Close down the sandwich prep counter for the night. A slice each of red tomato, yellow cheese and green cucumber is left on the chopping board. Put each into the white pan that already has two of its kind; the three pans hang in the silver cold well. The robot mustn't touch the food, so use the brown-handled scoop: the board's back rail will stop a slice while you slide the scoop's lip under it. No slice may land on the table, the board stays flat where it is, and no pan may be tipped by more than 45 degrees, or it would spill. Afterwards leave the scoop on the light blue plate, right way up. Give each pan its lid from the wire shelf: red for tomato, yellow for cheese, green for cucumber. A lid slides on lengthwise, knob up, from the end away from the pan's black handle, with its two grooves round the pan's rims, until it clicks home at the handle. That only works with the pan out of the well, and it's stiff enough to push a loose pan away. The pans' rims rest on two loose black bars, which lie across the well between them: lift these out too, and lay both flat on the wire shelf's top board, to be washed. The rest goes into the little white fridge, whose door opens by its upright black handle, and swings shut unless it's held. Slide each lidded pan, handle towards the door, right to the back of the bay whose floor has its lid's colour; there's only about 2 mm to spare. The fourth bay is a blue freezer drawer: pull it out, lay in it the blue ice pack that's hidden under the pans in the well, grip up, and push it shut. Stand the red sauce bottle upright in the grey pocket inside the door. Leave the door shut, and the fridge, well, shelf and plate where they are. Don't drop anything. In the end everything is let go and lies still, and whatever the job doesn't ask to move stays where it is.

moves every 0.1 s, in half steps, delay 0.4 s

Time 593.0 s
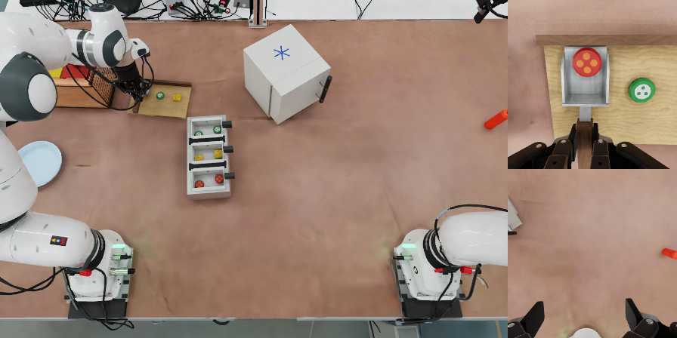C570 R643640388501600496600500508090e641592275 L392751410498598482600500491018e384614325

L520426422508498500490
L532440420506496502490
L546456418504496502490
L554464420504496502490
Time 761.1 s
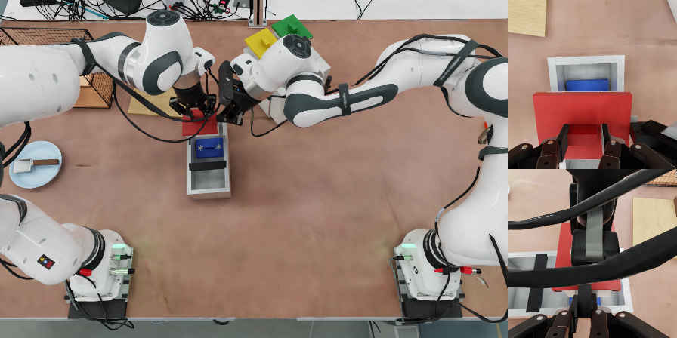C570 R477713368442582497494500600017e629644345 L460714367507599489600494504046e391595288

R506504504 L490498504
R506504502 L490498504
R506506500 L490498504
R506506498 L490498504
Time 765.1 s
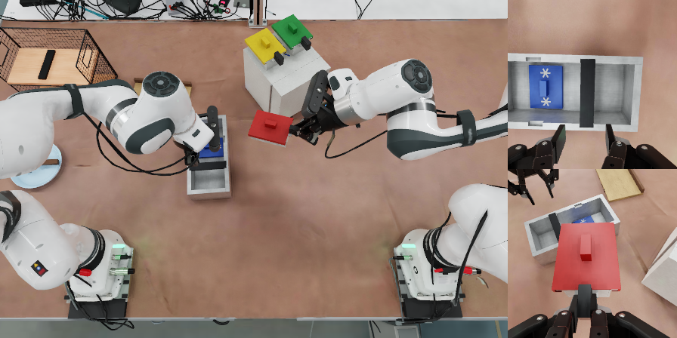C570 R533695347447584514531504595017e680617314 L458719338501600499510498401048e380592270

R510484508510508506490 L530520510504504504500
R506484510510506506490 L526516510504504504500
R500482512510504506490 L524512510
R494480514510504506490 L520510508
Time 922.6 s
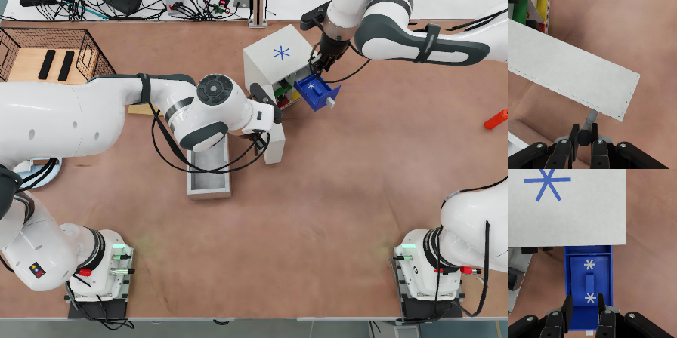C570 R558700402496600507583499556032e664632336 L505714350524596517557500418017e400596285

R544546430520506510500e578490426
R528562454512506508500
R512578480504506506500
R498582498500506504500
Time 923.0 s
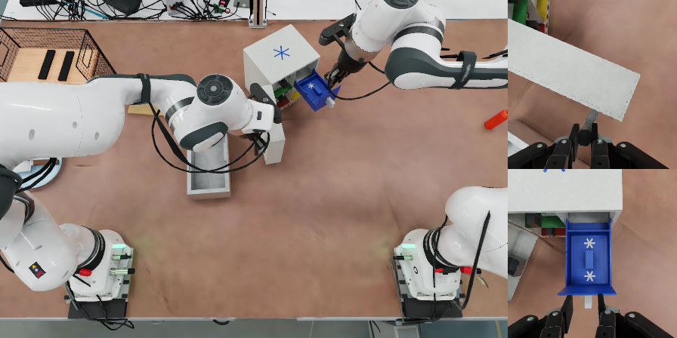C570 R566700390489598518582499557032e681629325 L505714350524596517557500418017e400596285

R494558506498508502500
R492534506498508502500
R476512530498508502500
R462504552498508502500
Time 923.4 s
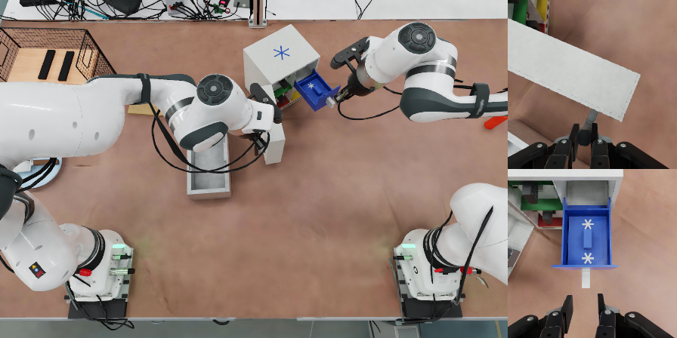C570 R572709382485595526582497557032e690628317 L505714350524596517557500418017e400596285

R450502576498508500500
R444502590498508500500
R440502596498506498500
R444502596
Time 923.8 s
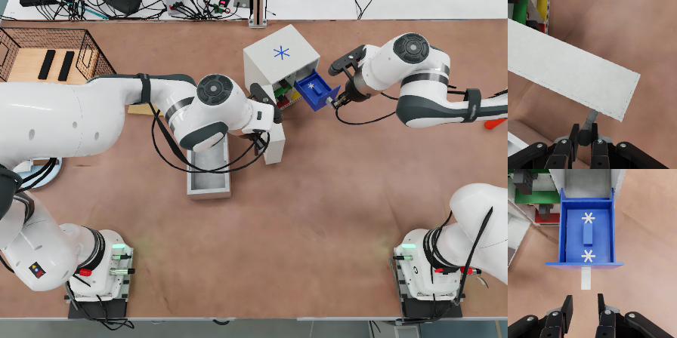C570 R571714382484595526582498557032e689630319 L505714350524596517557500418017e400596285

R448502598
R452500594
R468500572
R472500564
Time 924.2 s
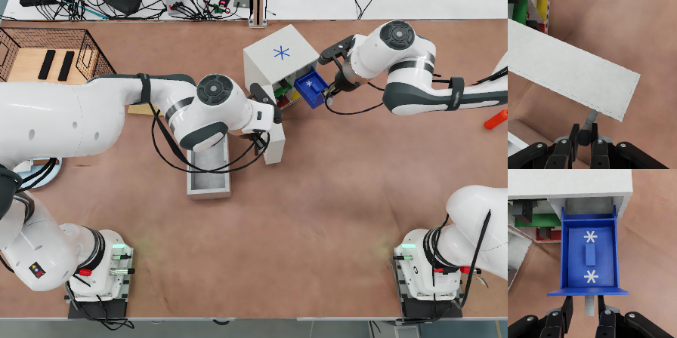C570 R563714392483595525583500555032e682631326 L505714350524596517557500418017e400596285

R478502556
R478502554
R480504548
R482504540
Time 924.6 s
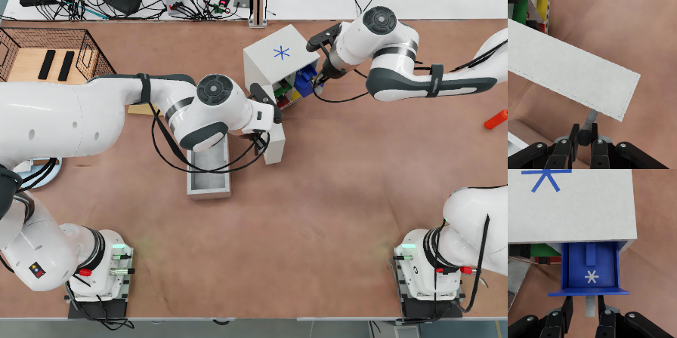C570 R556714403483595526583499555032e674633333 L505714350524596517557500418017e400596285

R484504534
R486504530
R488504528
R488504528
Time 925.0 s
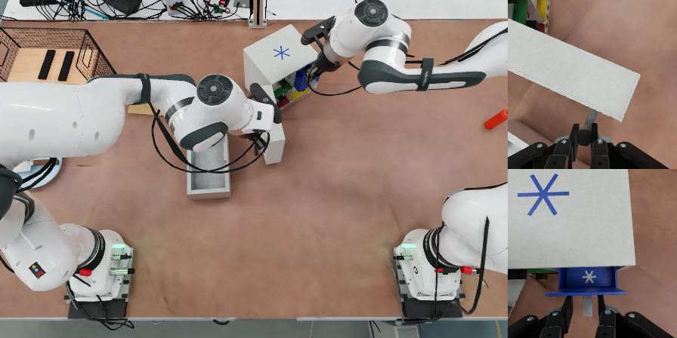C570 R553714409484595527584498555032e669634336 L505714350524596517557500418017e400596285

R488506528
R490506524494502498500
R494506518494502498500
R496506512494502498500
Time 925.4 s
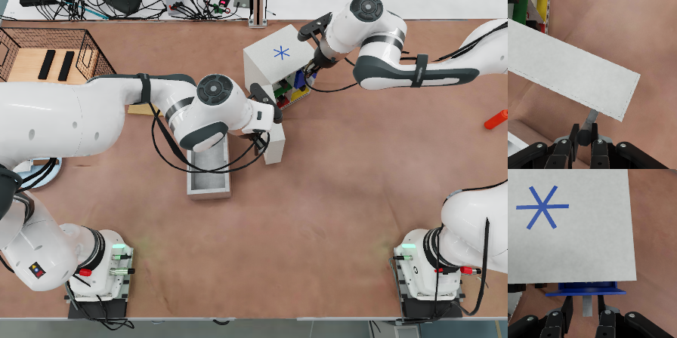C570 R551714412484595527584498555032e666635337 L505714350524596517557500418017e400596285

R498506510494502498500
R500506508494502498500
R500506508494502498500
R498504508
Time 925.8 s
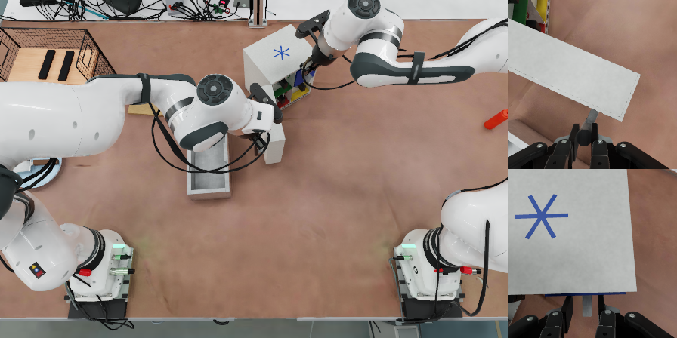C570 R550714414484595527584498555032e665636338 L505714350524596517557500418017e400596285

R496504504
R496502500
hold
R498496500
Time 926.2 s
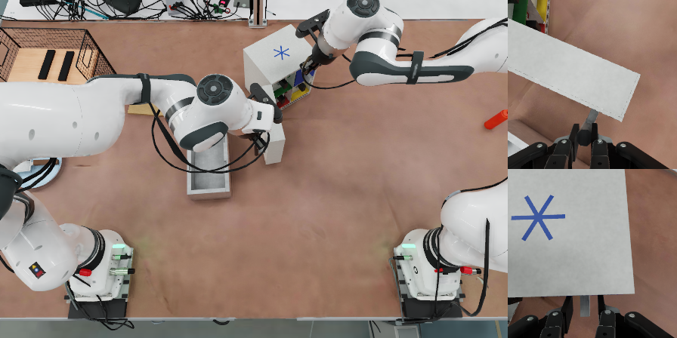C570 R550714415485595527584498555032e664636339 L505714350524596517557500418017e400596285

R498496500
R498496500
R498496500
R498496500
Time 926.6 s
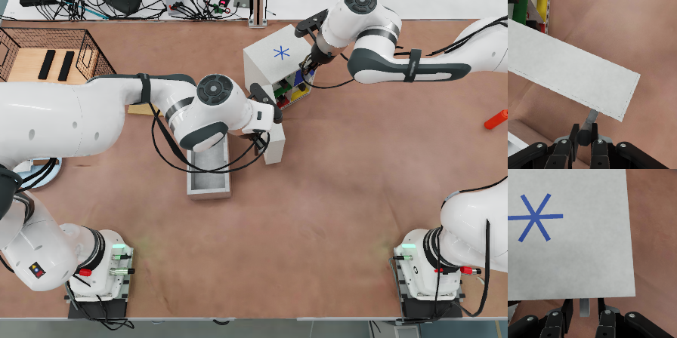C570 R550715415485596525584499554032e663637339 L505714350524596517557500418017e400596285

R498496500
R498496500
R514496476
R530496450
R550496430
R572500412502502498500
R598504422504508496500
R614504438508512496500
R622504466510514496514
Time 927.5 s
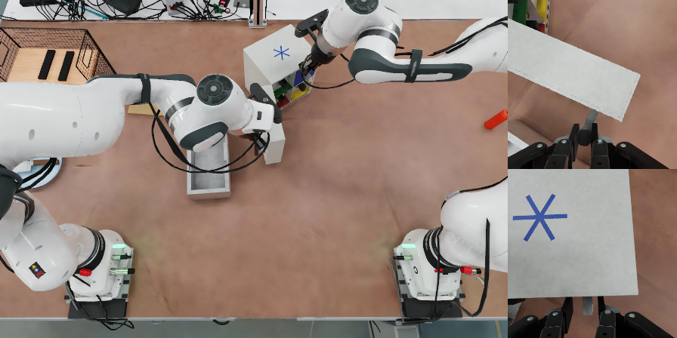C570 R550714413484596524583500555032e665637339 L505714350524596517557500418017e400596285

R624502488514516494514
R622502502516518494529
R616500510518518494517
R614500512518518494524
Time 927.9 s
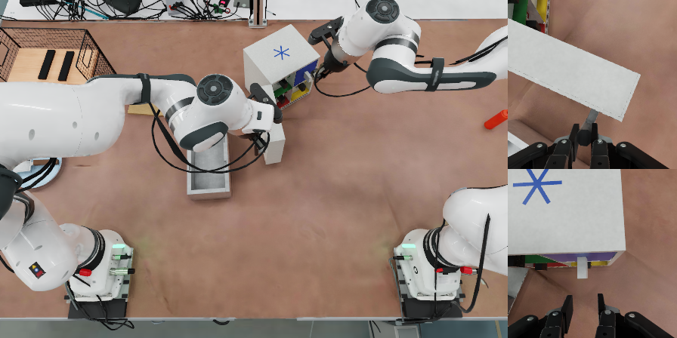C570 R559713405482595524584502555032e676635333 L505714350524596517557500418017e400596285

R612498512518518494511
R612498508518518494508
R612498506516518494500
R612500500516518494500
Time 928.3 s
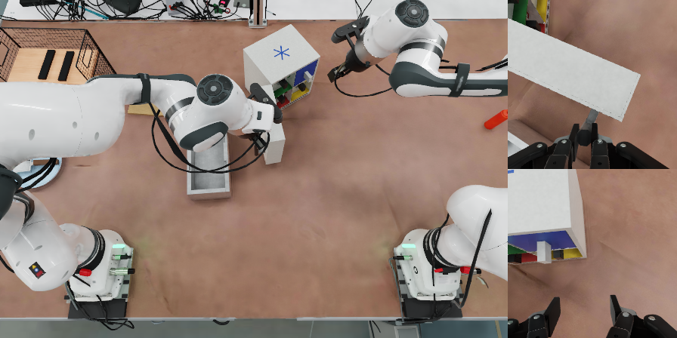C570 R575712408482594528587502549061e686633324 L505714350524596517557500418017e400596285

R612500496516518494500
R612502490516518494500
R610504486516518496500
R610506480516518496500
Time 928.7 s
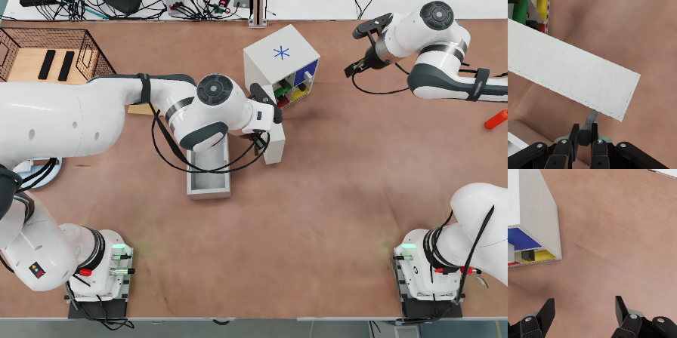C570 R590711411484593534590500543070e694633316 L505714350524596517557500418017e400596285

R608508474516518496500e540486406
R604508468516516498500e538490402
R602508462516516498500
R600510458514516498500
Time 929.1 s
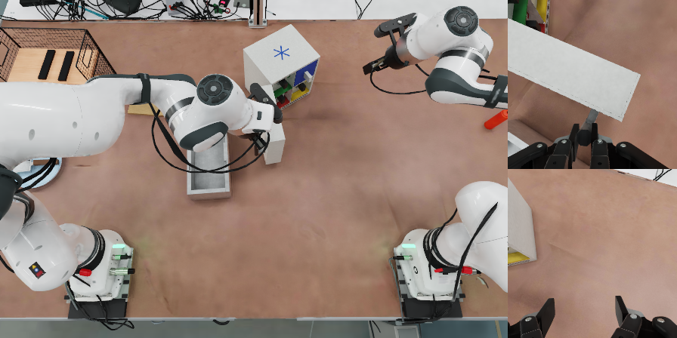C570 R605711413487591540593498537070e701632307 L505714350524596517557500418017e400596285

R598510452514516498500
R594510450514516498500
R592510448514516498500
R588510446514516500500
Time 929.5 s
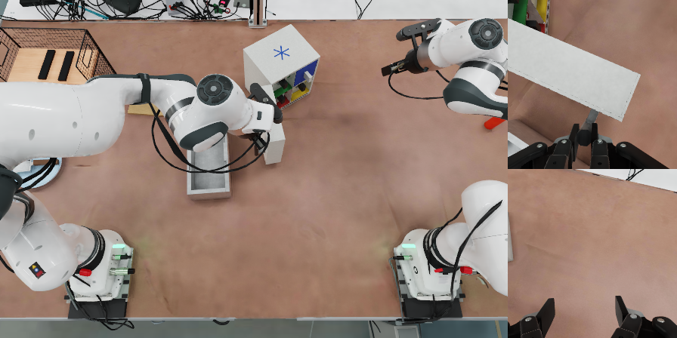C570 R621712412489588546595496530070e706632295 L505714350524596517557500418017e400596285

R586510444514516500500
R584510444514516502500
R584510444514514502500
R582510446514514502500
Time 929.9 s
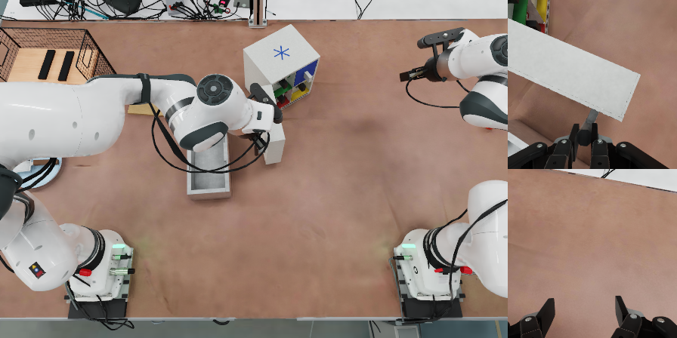C570 R636713408493586550597494524070e710632282 L505714350524596517557500418017e400596285

R582512446514514502500
R580512446514512502500
R578512446512512502500
R578512446512510502500
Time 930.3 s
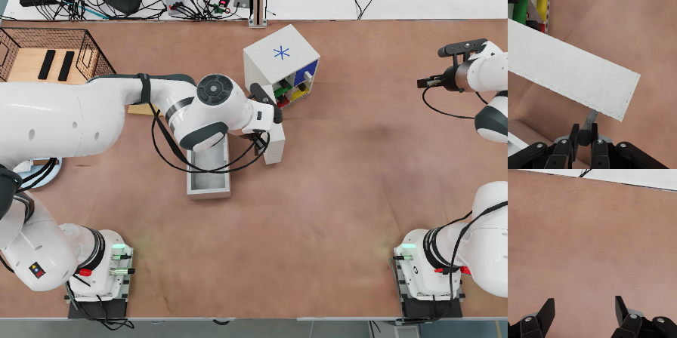C570 R650715403496583555598494516070e712634268 L505714350524596517557500418017e400596285

R578512448512510500500
R578512448514508500500
R576510448514508500500
R574510448514508500500
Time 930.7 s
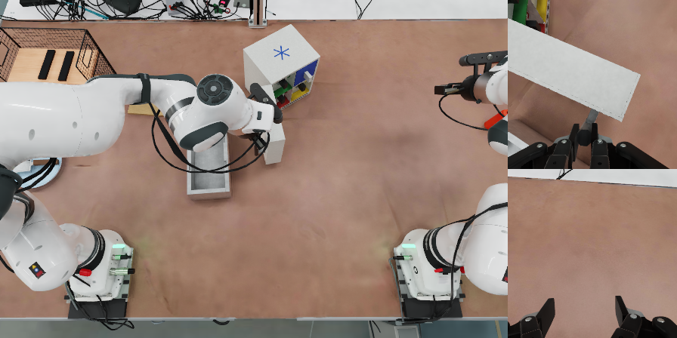C570 R665716397499581559600495508070e712637255 L505714350524596517557500418017e400596285

R572508450512510500500
R570508450512510498500
R570508452512508498500
R570508452512508498500
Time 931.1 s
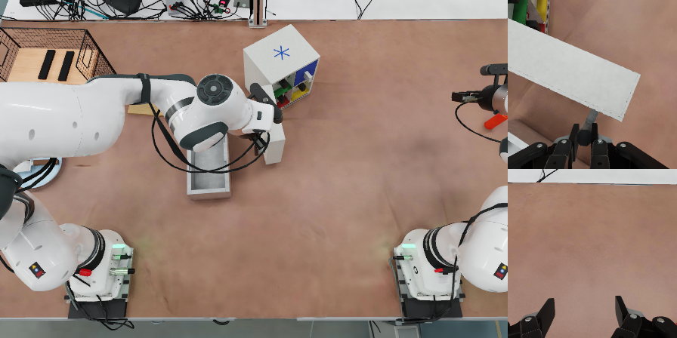C570 R679718392502578563600496502070e710640243 L505714350524596517557500418017e400596285

R572508454514508498500
R576506456514510498500
R576506458514510498500
R576506460512510498500
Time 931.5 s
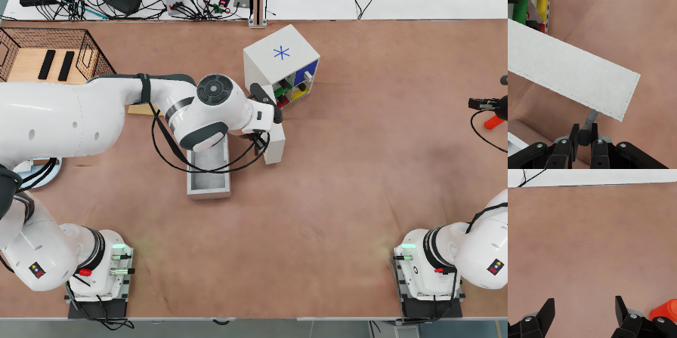C570 R693720386505575566600497495070e707644233 L505714350524596517557500418017e400596285

R576506462512510498500
R576506462512510498500
R574506462512508498500
R546502472510506498500
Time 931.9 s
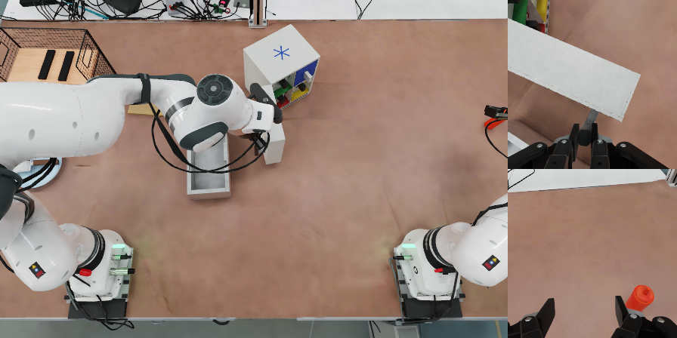C570 R706722380508572569599499489070e704647225 L505714350524596517557500418017e400596285

R534514476508504498500
R524522482508504498500
R522528484508502498500
R510520488506500498500e498526488
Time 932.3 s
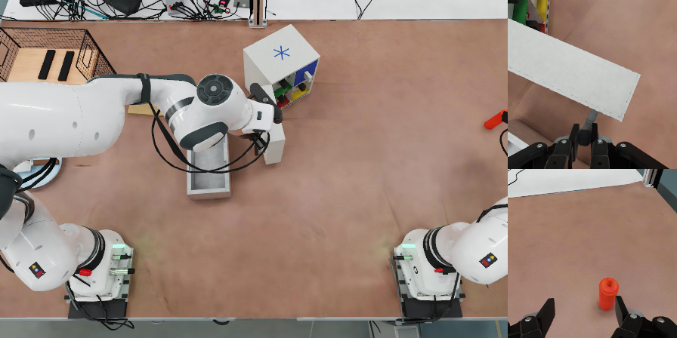C570 R720723375512569571599500483070e701650221 L505714350524596517557500418017e400596285

R498520494506500498500e500526490
R490522498504498496500
R484524500
R482522504
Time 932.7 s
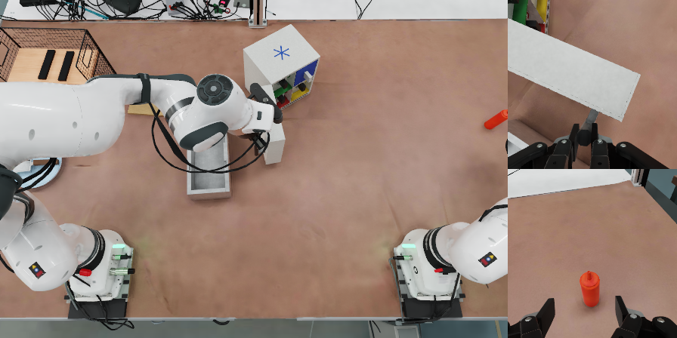C570 R727727372514568572598501480070e701653219 L505714350524596517557500418017e400596285

R482518506
R484516508
R484516508
R484518508
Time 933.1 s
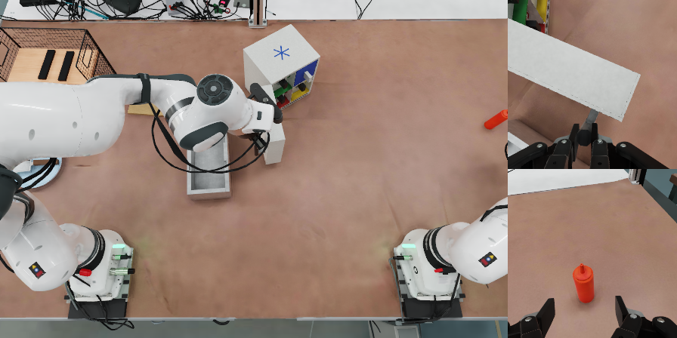C570 R729731371515567573598500480070e701655218 L505714350524596517557500418017e400596285

R482512506
R482506506
R482500506
R482498506
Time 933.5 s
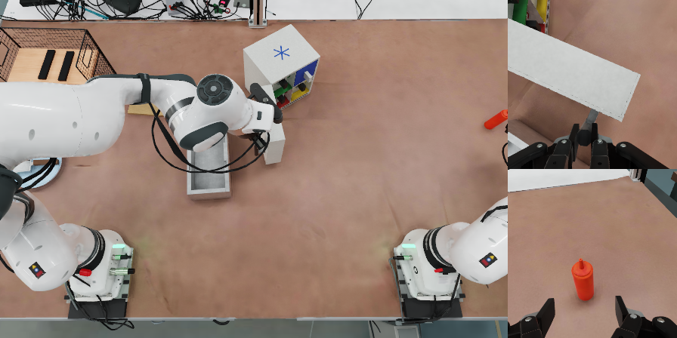C570 R729734371514567573598500481070e702658218 L505714350524596517557500418017e400596285

R482498506
R482498504
R484500502
R488500500
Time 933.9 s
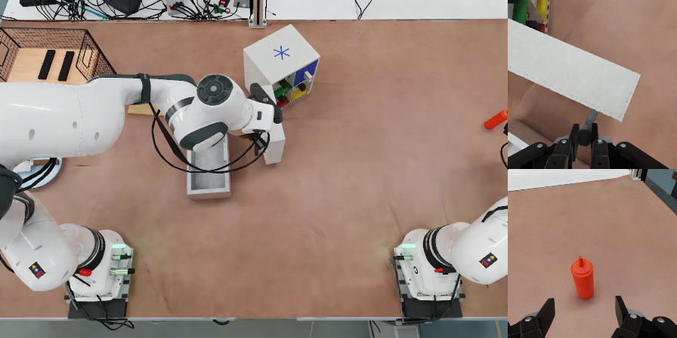C570 R729735371514567573598500481070e702659218 L505714350524596517557500418017e400596285

R492500496
R498500496
R500500496
R502500494
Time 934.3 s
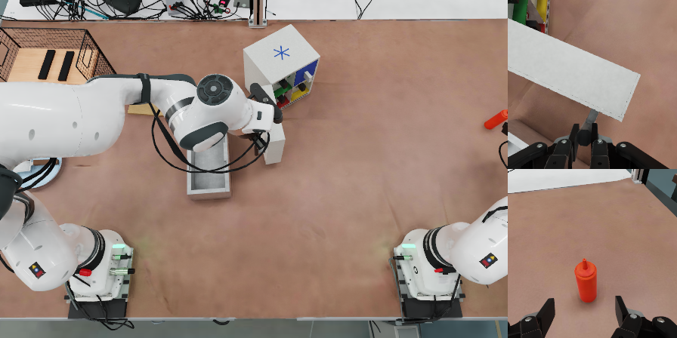C570 R727735372515566574598500481070e703660218 L505714350524596517557500418017e400596285

R502500494
R502500494
R502500494
R502500494
R502500496
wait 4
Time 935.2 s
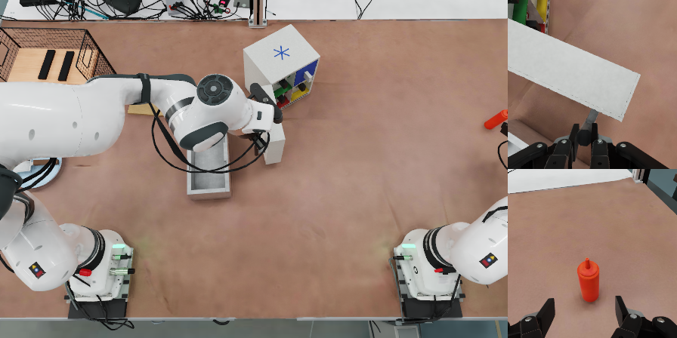C570 R727735372514566574598500481070e703660218 L505714350524596517557500418017e400596285

hold
R504516518
R508532536
R512548554502500500494
R514556570504500502494
R512548566504500504494
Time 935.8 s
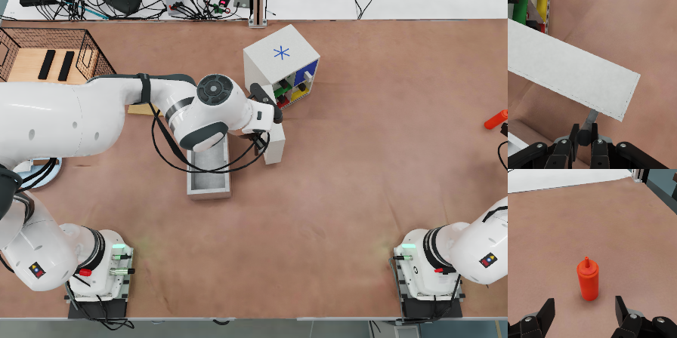C570 R727735372515566574598500481070e703661218 L505714350524596517557500418017e400596285

R510546566504498504500e548548560
R510542560e542534560
R510542552
R508532540
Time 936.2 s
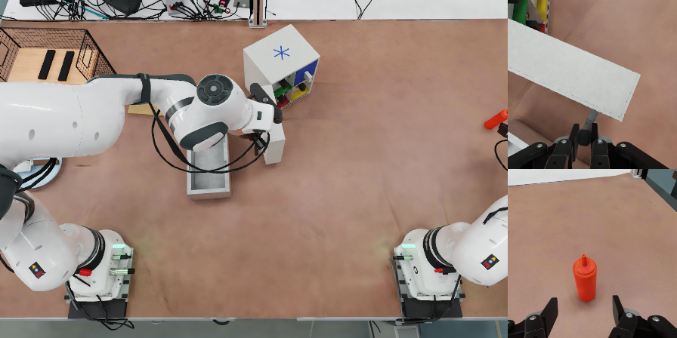C570 R728740375517567573598498480064e705664221 L505714350524596517557500418017e400596285

R506526536
R504524532e524502542
R504524532e524500542
R500522528
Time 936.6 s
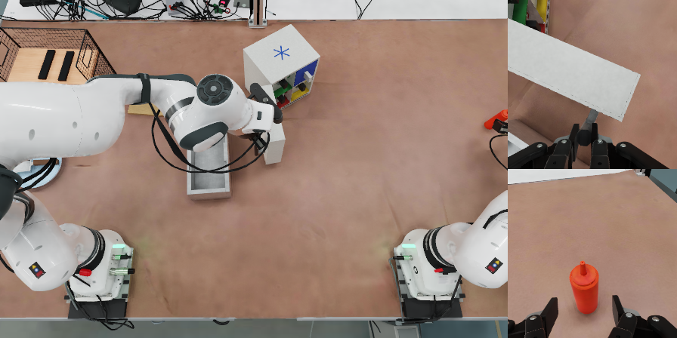C570 R729745381516567573598498480064e710670227 L505714350524596517557500418017e400596285

R500522528
R500520528
R500522528e520494542
R500522528e520492542
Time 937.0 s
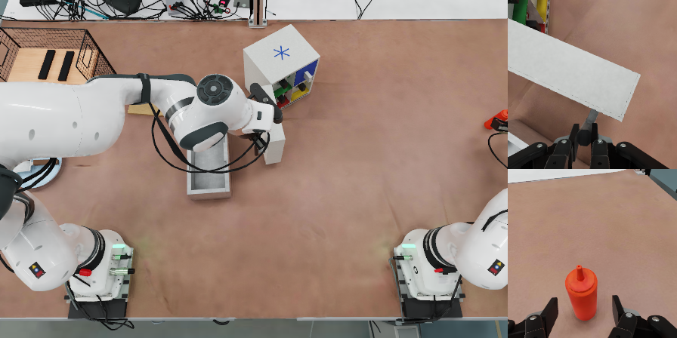C570 R730747384516567573598499479064e712670230 L505714350524596517557500418017e400596285

R498520524
R498516520
R498512516
R498510512
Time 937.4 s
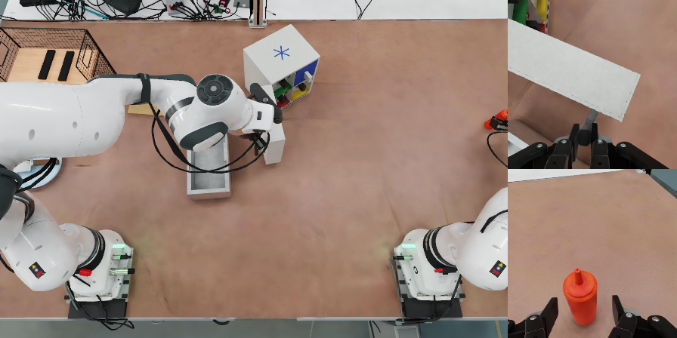C570 R731749386516566573598499479064e713671232 L505714350524596517557500418017e400596285

R498510510
R498508508
R498506506
hold
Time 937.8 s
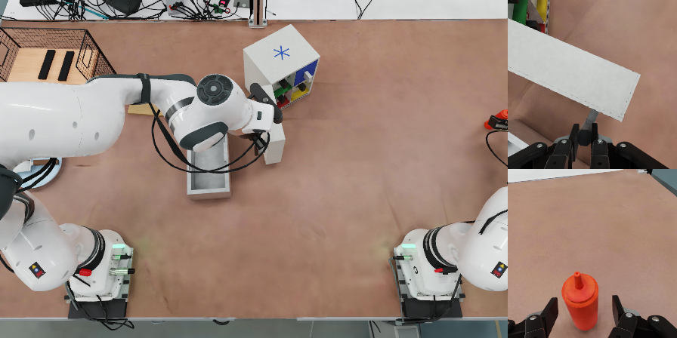C570 R731750387516566573598499479064e714671235 L505714350524596517557500418017e400596285

hold
R502500494
R502500494
R500500494
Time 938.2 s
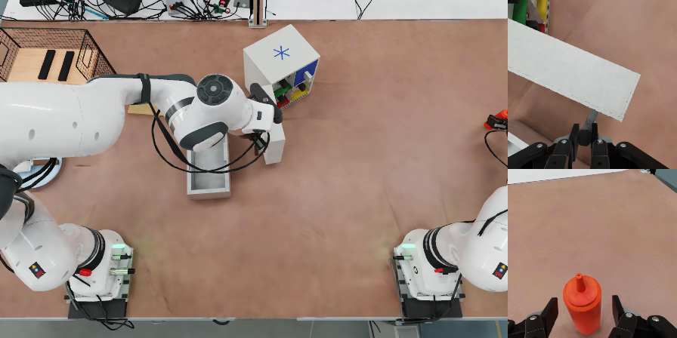C570 R730751389515565574598500481064e715671236 L505714350524596517557500418017e400596285

hold
R496500498
R494500500
R494500500
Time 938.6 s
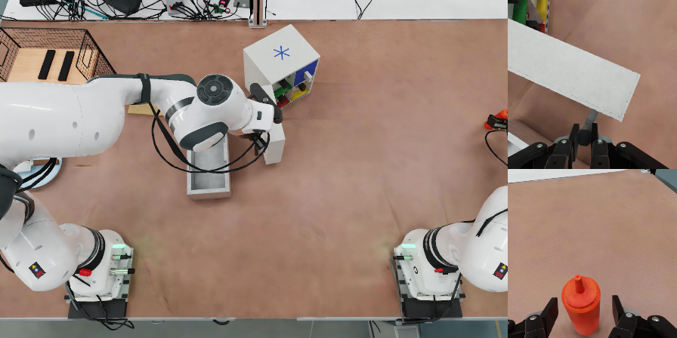C570 R731751389515566574598499481064e716670237 L505714350524596517557500418017e400596285

R494500500
R496500500
hold
hold
hold
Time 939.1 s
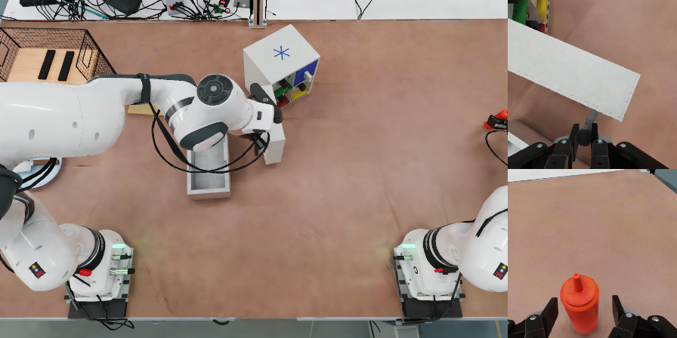C570 R731751389515566574598499481064e716669237 L505714350524596517557500418017e400596285

hold
R500500500502502500460
R500500500502502500460
R500500500500502500460
R502500500500500500460
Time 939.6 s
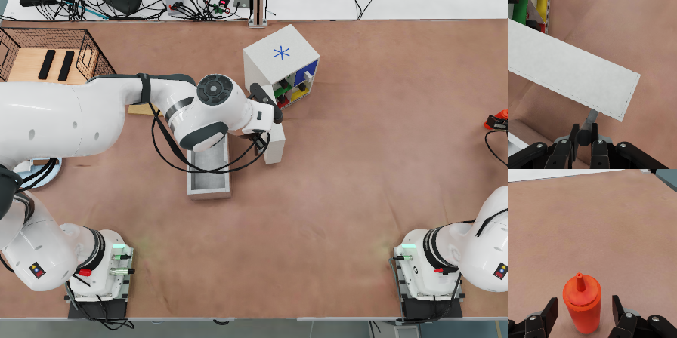C570 R730751389515566574598499481064e716669237 L505714350524596517557500418017e400596285

R502500500500500500465
R502500500500500500466
R502500500500500500466
hold
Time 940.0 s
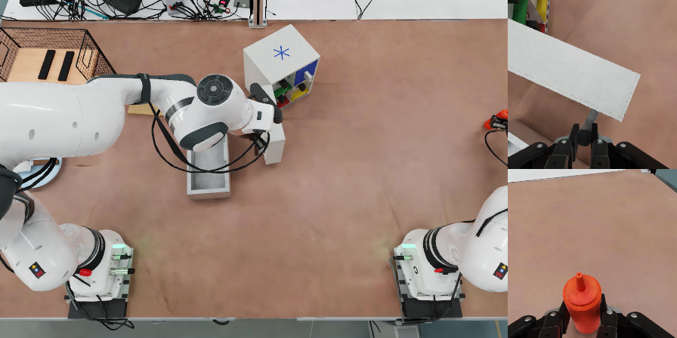C570 R730751389515566574598499481035e716669237 L505714350524596517557500418017e400596285

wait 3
R502470500
R500440500
R488416500
R476406498496494500490
R450420492492488498490
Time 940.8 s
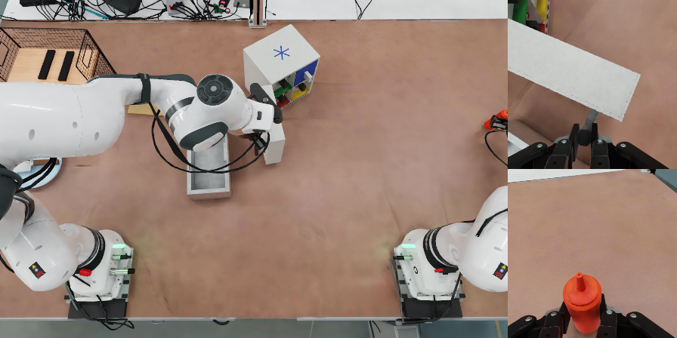C570 R730751388515566574598499480034e715669237 L505714350524596517557500418017e400596285

R430438490488482496490
R412462492488478496490
R402478494488474496490
R398488496488474498490
